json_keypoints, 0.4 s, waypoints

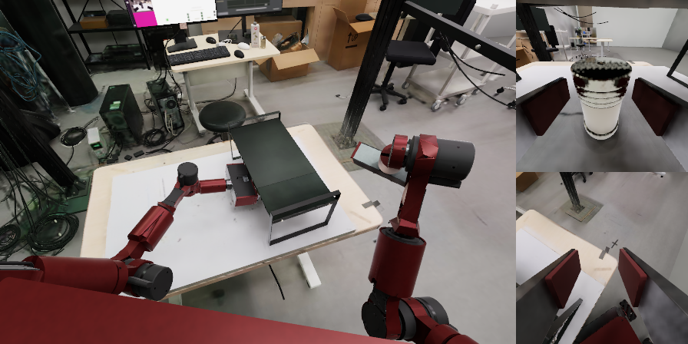R 586 -268 239, 57 -32 -76, -49 -87 0, 40. L 670 51 52, 41 -89 -20, -91 -42 0, 68. Base. Head 8 48. Camera 95 11 737, 66 9 -74, 14 -99 0
{"right": {"points": [517.8, -229.3, 330.0, 601.0, -241.4, 239.2, 571.2, -293.9, 239.0]}, "left": {"points": [621.0, 157.4, 75.3, 630.6, 32.2, 51.6, 710.4, 69.2, 51.4]}, "base": [0.0, 0.0, 0.000], "head": [0.139, 0.838]}

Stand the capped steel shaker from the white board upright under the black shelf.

{"right": {"points": [518.0, -228.7, 329.3, 601.0, -241.2, 238.5, 571.3, -293.4, 238.4]}, "left": {"points": [594.8, 213.4, 76.9, 604.6, 88.4, 52.3, 684.2, 125.6, 51.8]}, "base": [0.0, 0.0, -0.002], "head": [0.139, 0.834]}
